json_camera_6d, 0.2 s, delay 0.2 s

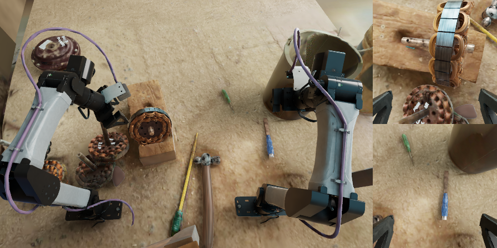R 324 -71 706, 0 -1 100, 100 -1 0, 90. L -229 -42 758, 47 26 85, 48 73 -49, 90. Camera 904, -1 -48 -88
{"right": {"position": [0.324, -0.071, 0.706], "rotation": [-0.011, -1.000, -0.015, 1.000, -0.012, 0.004], "gripper": 0.090}, "left": {"position": [-0.229, -0.042, 0.758], "rotation": [0.739, -0.638, -0.216, 0.484, 0.726, -0.489], "gripper": 0.090}}

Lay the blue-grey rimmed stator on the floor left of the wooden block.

{"right": {"position": [0.324, -0.071, 0.706], "rotation": [-0.011, -1.000, -0.015, 1.000, -0.012, 0.004], "gripper": 0.090}, "left": {"position": [-0.203, -0.048, 0.756], "rotation": [0.774, -0.542, -0.326, 0.336, 0.789, -0.514], "gripper": 0.090}}
